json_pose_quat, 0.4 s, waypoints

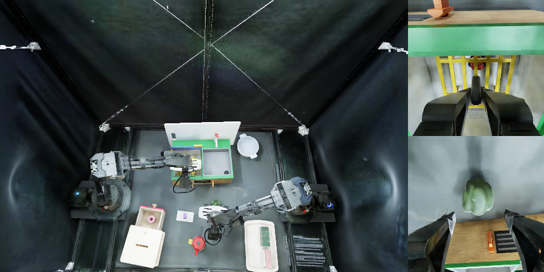R -38 -60 71, 34 -4 -94, 10 99 0, 62. L 175 89 69, 21 1 -98, -3 100 0, 12. Camera -219 17 1239, 44 -1 -90, 1 -100 2
{"right": {"position": [-0.038, -0.060, 0.071], "rotation": [0.175, 0.052, 0.983, -0.010], "gripper": 0.062}, "left": {"position": [0.175, 0.089, 0.069], "rotation": [0.103, -0.016, 0.995, 0.001], "gripper": 0.012}}

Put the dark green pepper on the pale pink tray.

{"right": {"position": [-0.021, -0.062, 0.026], "rotation": [0.177, 0.048, 0.983, -0.012], "gripper": 0.063}, "left": {"position": [0.176, 0.090, 0.069], "rotation": [0.103, -0.012, 0.995, -0.001], "gripper": 0.000}}
